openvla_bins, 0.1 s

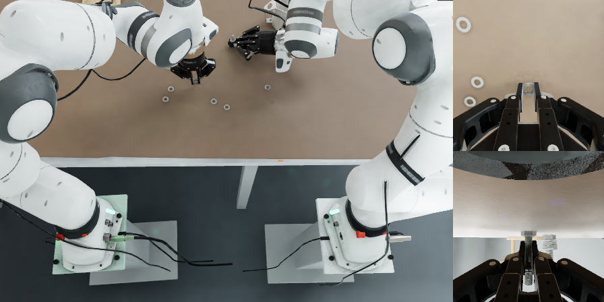R 21 -361 1182, -85 -16 50, -36 87 -35, 10. L -96 -222 1103, 2 36 93, 100 -8 1, 18. Camera 985, 2 -37 -93

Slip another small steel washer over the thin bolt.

128 128 128 128 128 128 0 134 120 129 130 130 127 1
